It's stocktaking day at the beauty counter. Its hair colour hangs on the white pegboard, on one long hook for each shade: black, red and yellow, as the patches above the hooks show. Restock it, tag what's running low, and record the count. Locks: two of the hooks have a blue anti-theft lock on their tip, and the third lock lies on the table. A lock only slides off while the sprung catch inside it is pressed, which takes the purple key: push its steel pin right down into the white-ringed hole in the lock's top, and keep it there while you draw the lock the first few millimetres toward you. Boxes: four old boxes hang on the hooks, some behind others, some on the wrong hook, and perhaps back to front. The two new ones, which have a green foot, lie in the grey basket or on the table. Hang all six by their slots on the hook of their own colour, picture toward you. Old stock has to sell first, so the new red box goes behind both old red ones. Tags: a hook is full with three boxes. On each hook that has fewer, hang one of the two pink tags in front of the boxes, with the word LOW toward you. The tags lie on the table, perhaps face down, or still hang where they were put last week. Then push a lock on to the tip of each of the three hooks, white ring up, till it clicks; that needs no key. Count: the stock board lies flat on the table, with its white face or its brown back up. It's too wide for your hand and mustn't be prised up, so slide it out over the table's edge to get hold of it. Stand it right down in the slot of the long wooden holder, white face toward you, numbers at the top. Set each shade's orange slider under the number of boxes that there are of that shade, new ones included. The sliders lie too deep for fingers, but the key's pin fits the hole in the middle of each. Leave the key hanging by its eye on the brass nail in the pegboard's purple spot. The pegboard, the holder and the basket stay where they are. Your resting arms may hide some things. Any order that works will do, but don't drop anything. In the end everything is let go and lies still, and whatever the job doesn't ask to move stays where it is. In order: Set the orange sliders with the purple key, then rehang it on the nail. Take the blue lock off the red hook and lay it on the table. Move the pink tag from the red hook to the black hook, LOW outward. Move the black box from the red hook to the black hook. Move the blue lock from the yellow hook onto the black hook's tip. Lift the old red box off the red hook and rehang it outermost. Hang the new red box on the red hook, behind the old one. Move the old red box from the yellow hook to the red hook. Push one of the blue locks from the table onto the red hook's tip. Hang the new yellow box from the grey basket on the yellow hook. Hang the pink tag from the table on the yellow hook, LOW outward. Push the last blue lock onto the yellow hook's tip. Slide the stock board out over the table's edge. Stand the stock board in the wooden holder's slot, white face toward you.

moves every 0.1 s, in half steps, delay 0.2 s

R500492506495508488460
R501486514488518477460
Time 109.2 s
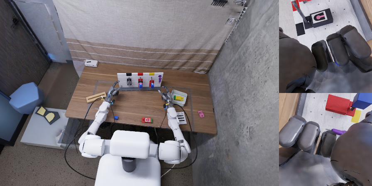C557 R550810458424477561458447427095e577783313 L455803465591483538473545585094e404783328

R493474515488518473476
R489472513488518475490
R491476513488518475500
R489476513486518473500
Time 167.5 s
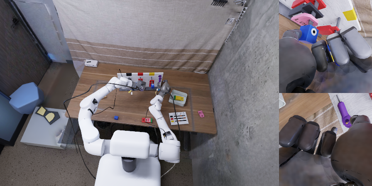C557 R552798472475547585405503470038e556785328 L503801457498571571600500503024e409739373

L497504462
L481530465
L468552468
L458568469
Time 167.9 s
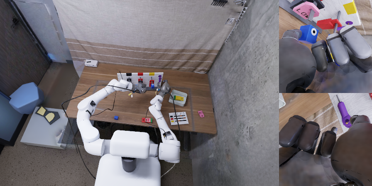C557 R552798472475547585405503470038e556785328 L502803451499570571600499503024e404742370

L457572467
L459570465
L457570465
L459570465
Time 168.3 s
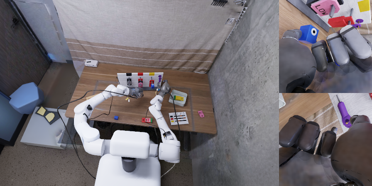C557 R552798472475547585405503470038e556785328 L495813446498570571600500503024e398747365

L459570465
L459570465
L459568465
L462562469
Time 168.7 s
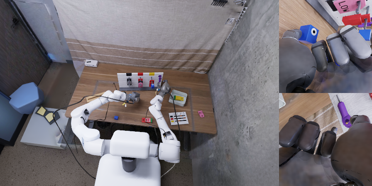C557 R552798472475547585405503470038e556785328 L488825441498570571600500503024e393750359

L468552472
L474542478
L483530483
L489528489
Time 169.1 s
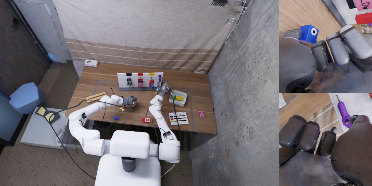C557 R552798472475547585405503470038e556785328 L482834436498571571600500503024e389753355

L494526494
L494526494
L498524494
L498522494
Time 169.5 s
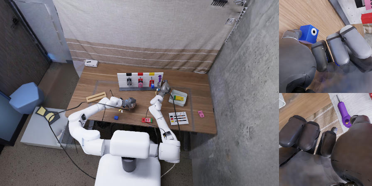C557 R552798472475547585405503470038e556785328 L481839435498571571600500503024e389754353

L498520494
L498520496
L498516496
L498512496
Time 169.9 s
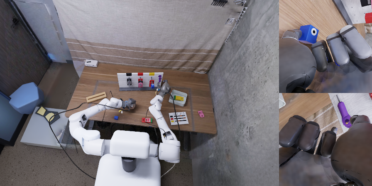C557 R552798472475547585405503470038e556785328 L481841435498571571600500503024e389755353

L500506496
L500504498
L500504498
L500504498
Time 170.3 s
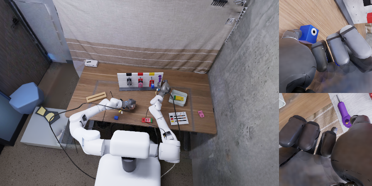C557 R552798472475547585405503470038e556785328 L481842435498571571600500503024e390756353

L498504498
L498504498
hold
hold
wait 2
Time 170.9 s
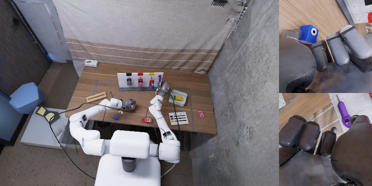C557 R552798472475547585405503470038e556785328 L481843435498571570600500503024e390756352

L500502500504500498490
L500504500508500495490
L498506496504500496523
L500504496502500498523
L500500500502500500517
hold
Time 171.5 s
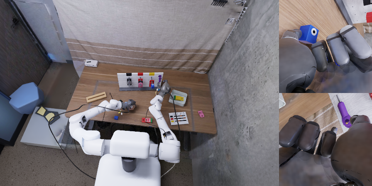C557 R552798472475547585405503470038e556785328 L481844435500569573600498503038e389757351

hold
hold
hold
R492486497501490488515 L500478494
R482472495504480474515 L499456486
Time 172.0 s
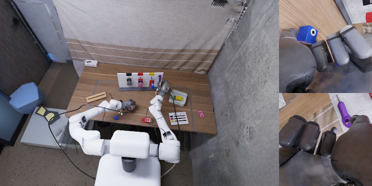C557 R552798472475547585405503470038e558785328 L481843435500568573600498503040e388756351

R474462496506476469507 L501444484
R466466497506476471500 L501440488
R468466496506476469500 L502462494
R469470494506474469500 L500482502
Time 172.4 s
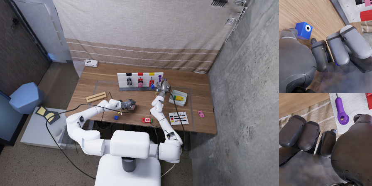C557 R549793471473550582412523458052e566783326 L481835431499569573600498503040e385754350

R470472496506474469500 L498496502
R470474496506476469500
R470476496506476469500
R469478494506476469500
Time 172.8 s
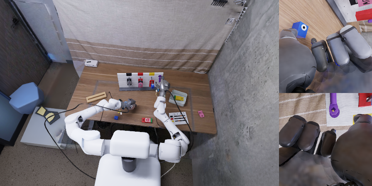C557 R544788470472554579428543445052e577779326 L480833431500568573600498503040e384753349

R471480494506476469500
R471480494504474472500
R472482496504476472500
R474480496506476469500
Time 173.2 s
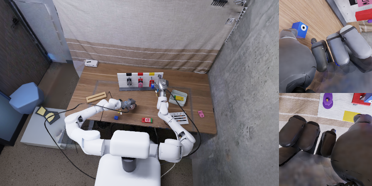C557 R539785469470558576450558436052e585773326 L481833431500568573600498503040e384752349

R471484494506476469500
R476486496506476469500
R474488496506476469500
R476490496504476470500
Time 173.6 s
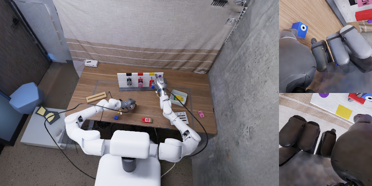C557 R534782467471561574475569432052e592766327 L481833431500568573600498503040e384752349

R476492496504476470500
R478492498506476469500
R478496498506478469500
R478496498506478469500
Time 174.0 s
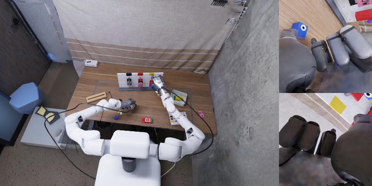C557 R529780466474565571506574434052e597759329 L481833431500568573600498503040e384752349

R476498496504476470500
R478498498504476470500
R478500498506478469500
R478500498506478469500
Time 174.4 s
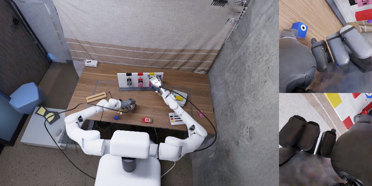C557 R524780465476569569531573438052e598754332 L481833431500568573600498503040e384752349

R476502496504476470500
R478502498504476472500
R476502498506476471500
R474506496506476469500
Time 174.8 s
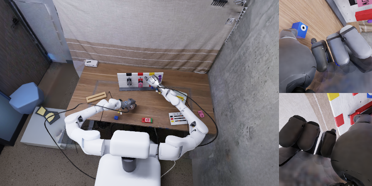C557 R520782465481571568558564449052e598749338 L481833431500568573600498503040e384752349

R472506496504476470500
R472506496504476472500
R474508496506478471500
R474512496506478469500
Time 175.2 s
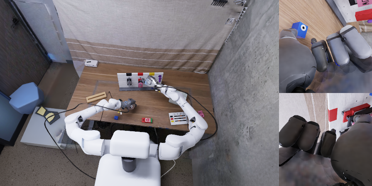C557 R516784464485572568576552461052e597745343 L481833431500568573600498503040e384752349

R471514494504476470500
R472512496504476472500
R474514496504476472500
R471518494504476470500
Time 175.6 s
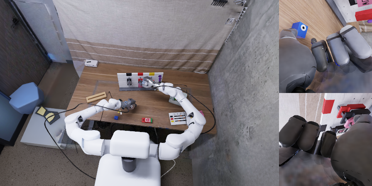C557 R511787463491572568591534477052e593740349 L481833431500568573600498503040e384752349

R473518494504478472500
R476516496502480476500
R482514495503486482500
R486512497503490486500
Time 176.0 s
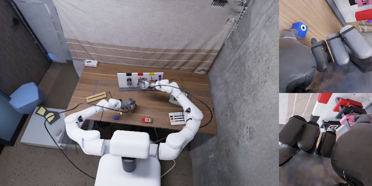C557 R507792462495572569599515492052e589736355 L481833431500568573600498503040e384752349

R488514495501490488500
R486510495501490490500
R488510497501490490500
R488512497501490488500
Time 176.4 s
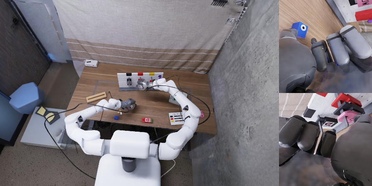C557 R505794462497571571600506499052e586734359 L481833431500568573600498503040e384752349

R490508497499492490500
R492502497
hold
hold
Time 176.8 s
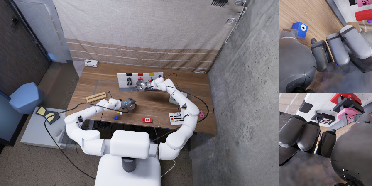C557 R503796462497571571600500504052e583733361 L481833431500568573600498503040e384752349

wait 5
R499520518
R499540536
R501544538
R502540530
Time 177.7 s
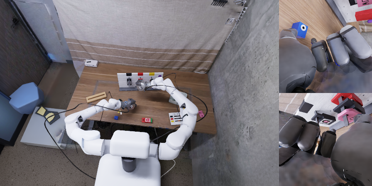C557 R502798465497570571600500505052e580733362 L481833431500568573600498503040e384752349

R502532524
R501526520
R503516512
R502508504
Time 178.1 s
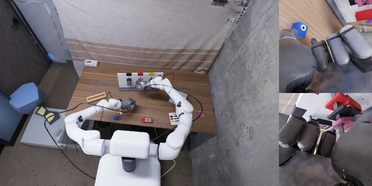C557 R502804470497571571600500505052e575734365 L481833431500568573600498503040e384752349

R500504500502502502460
R498502498502500502460
R500504496500500500463
R500502498500500500463
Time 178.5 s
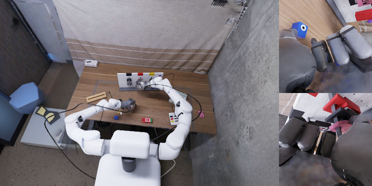C557 R503805471497570571600500504040e574735366 L481833431500568573600498503040e384752349

R500502500500500500463
R502504494
R501506490
R500508480
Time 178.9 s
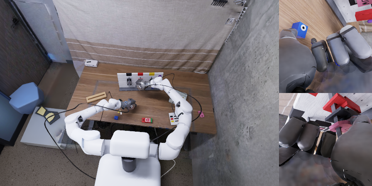C557 R503805471497570571600500504040e575735365 L481833431500568573600498503040e384752349

R500510474
R502508470
R502508468
R501508464
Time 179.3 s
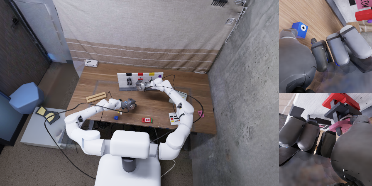C557 R503805467497570572600500504040e578737362 L481833431500568573600498503040e384752349

R501508462
R501506458
R501506456
R510498451
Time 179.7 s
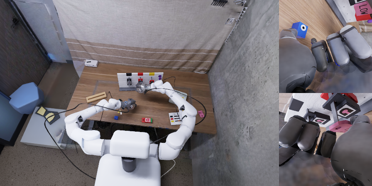C557 R503806459498571571600500504040e584738358 L481833431500568573600498503040e384752349

R520494450
R525494456
R510494475
R508494479
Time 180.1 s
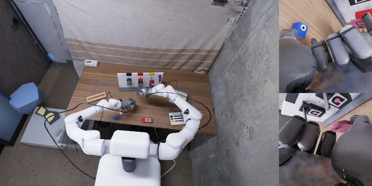C557 R507806451498571571600500504040e590739353 L481833431500568573600498503040e384752349

R510494477
R514496479
R509496481
R507496485
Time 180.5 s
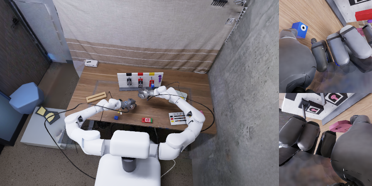C557 R509806447497571571600500504040e594739349 L481833431500568573600498503040e384752349

R507496487
R507496487
R507496487
R507498489
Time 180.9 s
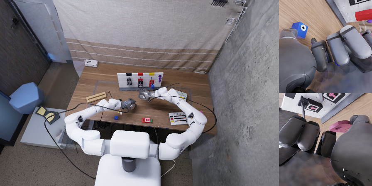C557 R511805443497571571600500504040e596739347 L481833431500568573600498503040e384752349

R504498496
hold
R500496502
R500496502
